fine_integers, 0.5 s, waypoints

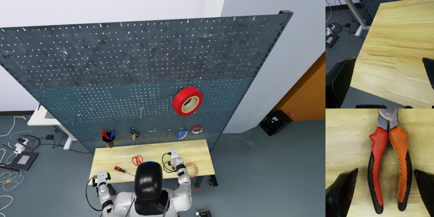R 308 -138 20, 31 0 -95, 3 -100 1, 68. L 205 405 88, 75 46 -48, 34 -89 -31, 82. Camera -91 -58 1198, 63 0 -77, -1 -100 -1
30835,-13791,1974,30930,571,4919,6766,20533,40512,8756,-23655,-2179,-12551,8180

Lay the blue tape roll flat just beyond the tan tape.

30329,-14088,7197,30628,1568,5937,4238,20535,40522,8770,-23650,-2178,-12552,8180
